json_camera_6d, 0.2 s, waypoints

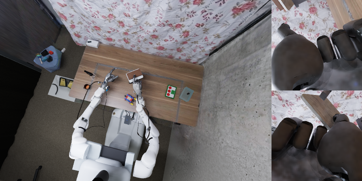R -6 -139 1151, -2 -90 43, -4 43 90, 21, tips -25 -155 233, -24 -184 232, 0 -139 141, 17 -145 132, 34 -150 121. L -189 -174 1208, 98 -21 -6, -14 -81 57, 97, tips -55 117 234, -58 232 229, -8 139 139, 10 147 132, 30 150 125. Camera 1305, 0 -20 -98
{"right": {"position": [-0.006, -0.139, 1.151], "rotation": [0.999, 0.000, 0.044, -0.040, 0.429, 0.903], "gripper": 0.021, "thumb": [-0.025, -0.155, 0.233], "index": [-0.024, -0.184, 0.232], "middle": [0.000, -0.139, 0.141], "ring": [0.017, -0.145, 0.132], "little": [0.034, -0.150, 0.121]}, "left": {"position": [-0.189, -0.174, 1.208], "rotation": [0.169, 0.550, 0.818, -0.143, -0.807, 0.573], "gripper": 0.097, "thumb": [-0.055, 0.117, 0.234], "index": [-0.058, 0.232, 0.229], "middle": [-0.008, 0.139, 0.139], "ring": [0.010, 0.147, 0.132], "little": [0.030, 0.150, 0.125]}}

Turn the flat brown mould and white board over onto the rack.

{"right": {"position": [-0.010, -0.141, 1.152], "rotation": [0.999, -0.008, 0.037, -0.030, 0.412, 0.911], "gripper": 0.000, "thumb": [-0.025, -0.155, 0.233], "index": [-0.024, -0.184, 0.232], "middle": [0.000, -0.139, 0.141], "ring": [0.017, -0.145, 0.132], "little": [0.034, -0.150, 0.121]}, "left": {"position": [-0.189, -0.174, 1.208], "rotation": [0.169, 0.550, 0.818, -0.143, -0.807, 0.573], "gripper": 0.097, "thumb": [-0.055, 0.117, 0.234], "index": [-0.058, 0.232, 0.229], "middle": [-0.008, 0.139, 0.139], "ring": [0.010, 0.147, 0.132], "little": [0.030, 0.150, 0.125]}}
